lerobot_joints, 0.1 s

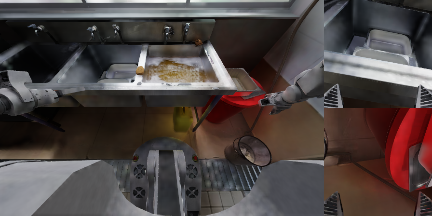R joints 67 -30 150 -95 58 -7 -17, 444 -723 -118, 36 -50 -79, 93 8 37, 119. L joints 97 38 -70 -132 -82 66 3, 410 505 64, 79 -3 -61, 9 -98 16, 119. Base. Head 0 57. Camera 44 25 449, 55 0 -83, 0 -100 0
{"right_j1.pos": 66.6, "right_j2.pos": -30.1, "right_j3.pos": 149.5, "right_j4.pos": -94.8, "right_j5.pos": 58.2, "right_j6.pos": -7.1, "right_j7.pos": -16.7, "right_grip.pos": 99, "left_j1.pos": 96.9, "left_j2.pos": 38.0, "left_j3.pos": -69.8, "left_j4.pos": -132.3, "left_j5.pos": -82.2, "left_j6.pos": 66.0, "left_j7.pos": 2.7, "left_grip.pos": 99, "forward.pos": 0.0, "left.pos": 0.0, "turn_left.pos": 0.0, "pan.pos": 0.0, "tilt.pos": 57.0}

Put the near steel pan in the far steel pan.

{"right_j1.pos": 66.6, "right_j2.pos": -30.1, "right_j3.pos": 149.5, "right_j4.pos": -94.8, "right_j5.pos": 58.2, "right_j6.pos": -7.0, "right_j7.pos": -16.7, "right_grip.pos": 99, "left_j1.pos": 96.9, "left_j2.pos": 38.0, "left_j3.pos": -69.8, "left_j4.pos": -132.3, "left_j5.pos": -82.2, "left_j6.pos": 66.0, "left_j7.pos": 2.7, "left_grip.pos": 99, "forward.pos": 9.1, "left.pos": 4.2, "turn_left.pos": -0.1, "pan.pos": 0.0, "tilt.pos": 56.8}
